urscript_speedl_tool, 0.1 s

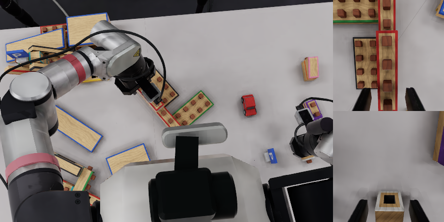R 431 1202 79, 0 100 0, 96 0 28, 54. L -79 1121 257, 18 96 -20, -76 0 -65, 44. Camera 1224, 0 99 15, 100 0 0

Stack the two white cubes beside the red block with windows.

speedl(in_tool([0.001, -0.006, 0.010, -0.06, -0.02, 0.04]), a=5) # right
rq_move(217) # right
speedl(in_tool([-0.004, -0.003, -0.014, 0.00, 0.00, 0.00]), a=5) # left
rq_move(126) # left
